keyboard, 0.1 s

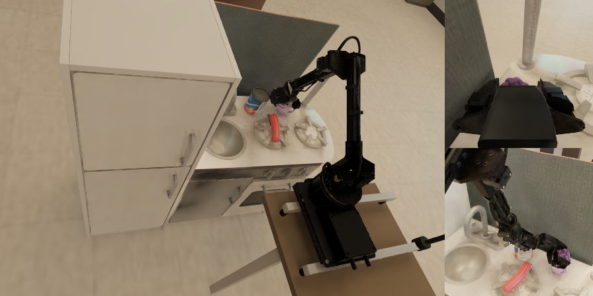R 477 630 732, 68 46 56, 64 -1 -77, 50. Camera 700, 26 78 57, 95 -32 0

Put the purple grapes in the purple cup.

> a4 r2 s1 q1
